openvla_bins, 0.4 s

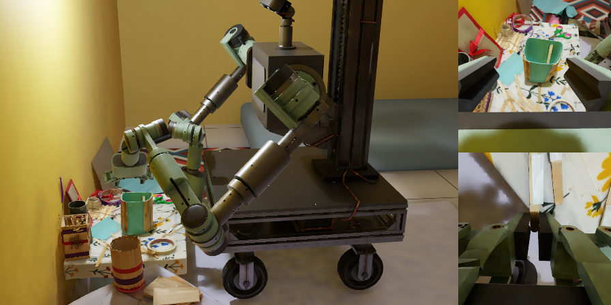R -148 238 1864, -14 90 42, -83 -34 45, 8. L -310 90 1648, -19 36 91, 97 -8 23, 68. Base. Head 0 58. Camera 876, 0 -94 -34

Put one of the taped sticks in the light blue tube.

131 118 124 128 127 127 12 128 128 128 128 128 128 237 128 128 128 128 128
